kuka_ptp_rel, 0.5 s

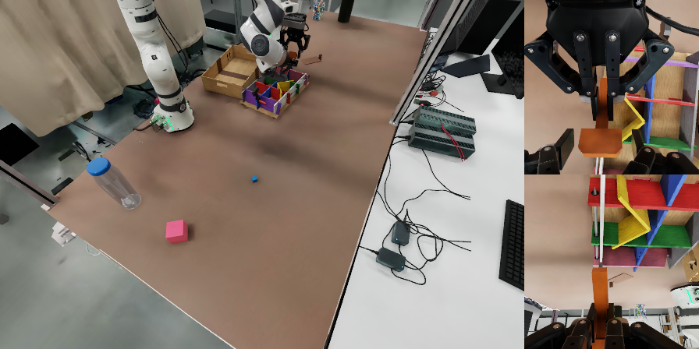R joints 50 1 -19 -137 83 136 55, 421 -120 239, -1 81 -59, -100 -1 0, 14. L joints -50 31 -6 -81 -3 119 36, 419 -89 264, 0 -17 -98, -100 -1 0, 66. Camera 852 -1152 858, -30 50 -81, 88 48 -2

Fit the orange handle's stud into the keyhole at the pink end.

R: GRIP(0.0)
L: PTP_REL {A1 -0.09, A2 -0.01, A3 0.03, A4 -0.06, A5 0.16, A6 0.11, A7 -0.18}
L: GRIP(26.2)
